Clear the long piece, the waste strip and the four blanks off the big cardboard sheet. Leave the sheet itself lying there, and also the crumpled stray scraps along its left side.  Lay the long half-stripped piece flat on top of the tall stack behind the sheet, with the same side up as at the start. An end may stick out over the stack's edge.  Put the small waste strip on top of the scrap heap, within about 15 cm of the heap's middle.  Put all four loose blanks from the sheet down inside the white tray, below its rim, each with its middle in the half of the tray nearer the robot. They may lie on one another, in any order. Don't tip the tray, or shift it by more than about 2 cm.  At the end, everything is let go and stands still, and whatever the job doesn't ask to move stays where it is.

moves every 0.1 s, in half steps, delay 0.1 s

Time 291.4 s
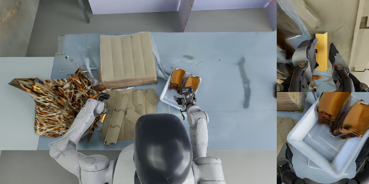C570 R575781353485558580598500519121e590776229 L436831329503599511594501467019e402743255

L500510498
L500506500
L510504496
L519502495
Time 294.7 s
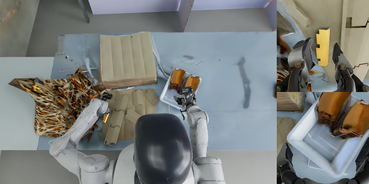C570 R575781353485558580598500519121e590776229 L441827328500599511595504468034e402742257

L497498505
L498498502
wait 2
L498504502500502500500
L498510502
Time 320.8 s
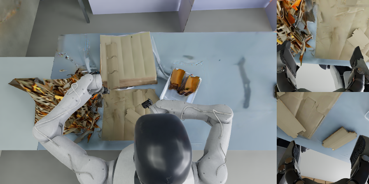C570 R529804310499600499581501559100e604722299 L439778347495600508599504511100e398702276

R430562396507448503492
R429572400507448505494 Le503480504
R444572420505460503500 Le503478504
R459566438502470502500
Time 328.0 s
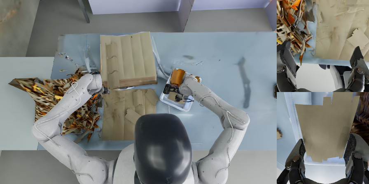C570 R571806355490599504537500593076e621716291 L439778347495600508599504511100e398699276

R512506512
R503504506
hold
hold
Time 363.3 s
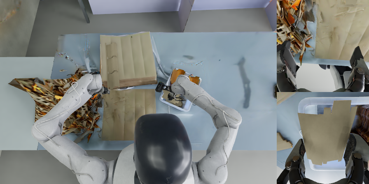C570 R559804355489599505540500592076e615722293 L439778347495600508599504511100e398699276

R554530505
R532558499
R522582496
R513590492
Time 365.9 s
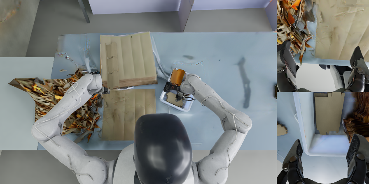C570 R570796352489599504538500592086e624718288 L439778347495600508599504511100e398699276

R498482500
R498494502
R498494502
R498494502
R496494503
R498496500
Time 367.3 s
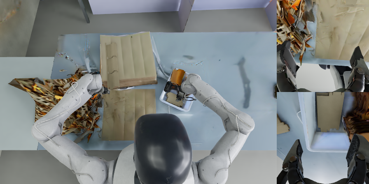C570 R570792352489599505538500592086e625717287 L439778347495600508599504511100e398699276

hold
hold
hold
hold
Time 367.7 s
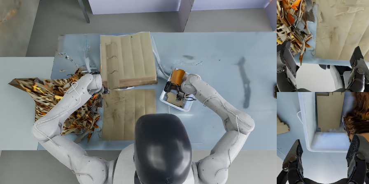C570 R570792352489599505538500592086e625717287 L439778347495600508599504511100e398699276

hold
hold
hold
hold
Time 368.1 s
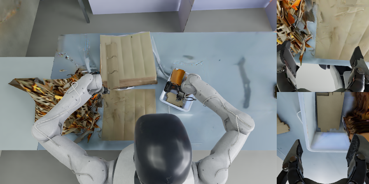C570 R570792352489599505538500592086e625717287 L439778347495600508599504511100e398699276

done
